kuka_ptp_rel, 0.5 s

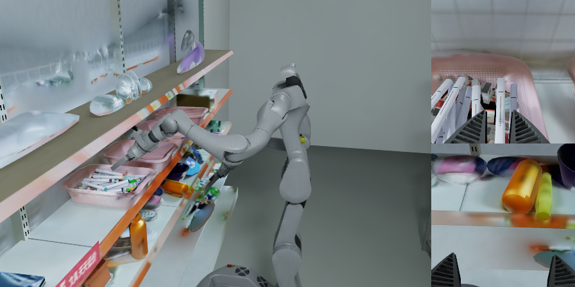R joints -103 0 0 -130 0 -56 0, 284 -226 -230, 65 0 -76, 0 -100 0, 119. L joints 34 65 21 -103 -96 56 35, 578 369 118, 78 -2 -63, -2 -100 0, 31. Base. Camera -173 1832 803, 19 -92 -34, -98 -20 0

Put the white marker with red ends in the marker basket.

L: PTP_REL {A1 -1.81, A2 -3.10, A3 3.58, A4 4.02, A5 5.99, A6 -1.22, A7 -3.91}
L: GRIP(30.2)
